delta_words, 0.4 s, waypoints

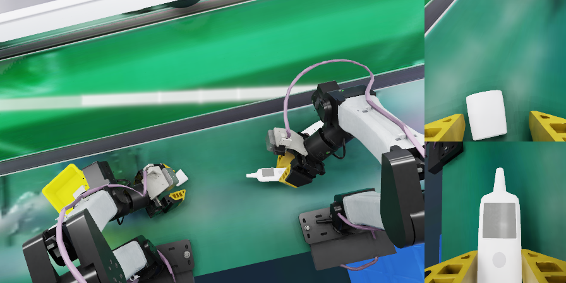R 91 798 153, -65 65 -40, -6 47 88, 31. L -166 860 144, 71 58 40, 50 -2 -86, 52. Camera 877, -8 96 28, 100 9 0

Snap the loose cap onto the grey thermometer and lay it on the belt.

R away 1 tipaway 0 close 31 L right 2 down 4 away 10 tipaway 1 ccw 1 tipleft 1 open 1
